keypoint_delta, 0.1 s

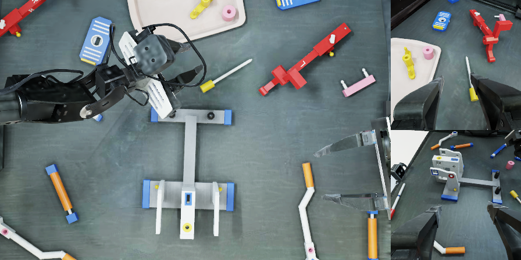R 217 685 -49, -91 38 -16, -17 1 99, 59. L 5 763 152, 78 48 39, 49 -10 -86, 35. Camera 871, 2 100 3, 100 -2 0

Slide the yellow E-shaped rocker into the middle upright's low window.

R500500500500499500500500500 L507502521495497523493496511
